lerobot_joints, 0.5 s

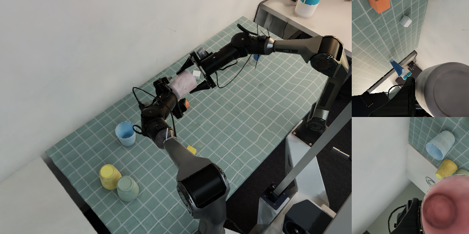R joints 19 100 -76 73 46 36, 391 -5 240, 31 84 -44, -73 -9 -68, 73. L joints -12 94 -68 -75 45 -36, 390 53 244, 42 -80 -42, 74 3 67, 81. Camera -30 456 985, 39 -38 -84, -69 -72 0
{"right_j1.pos": 18.9, "right_j2.pos": 99.9, "right_j3.pos": -75.8, "right_j4.pos": 73.0, "right_j5.pos": 45.6, "right_j6.pos": 35.9, "right_grip.pos": 73, "left_j1.pos": -12.4, "left_j2.pos": 93.8, "left_j3.pos": -67.9, "left_j4.pos": -74.7, "left_j5.pos": 45.3, "left_j6.pos": -36.3, "left_grip.pos": 81}

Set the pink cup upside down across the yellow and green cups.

{"right_j1.pos": 18.7, "right_j2.pos": 99.6, "right_j3.pos": -76.2, "right_j4.pos": 73.8, "right_j5.pos": 44.8, "right_j6.pos": 36.1, "right_grip.pos": 66, "left_j1.pos": -12.8, "left_j2.pos": 93.9, "left_j3.pos": -68.9, "left_j4.pos": -75.7, "left_j5.pos": 45.4, "left_j6.pos": -35.3, "left_grip.pos": 54}
